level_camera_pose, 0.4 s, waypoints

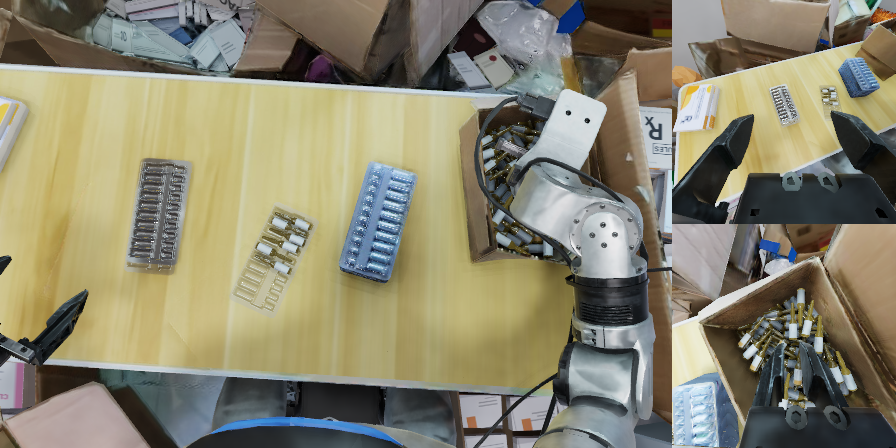R 233 643 220, 24 83 51, 91 0 -42, 14. L -281 545 65, 35 58 73, 91 -4 -41, 81. Camera 753, 0 98 22, 100 0 0
R558661305524583551591500458014 L430636266535558573591496459081

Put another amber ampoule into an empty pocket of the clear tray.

R561667309523583551591500460014 L430636266535558573591496459082
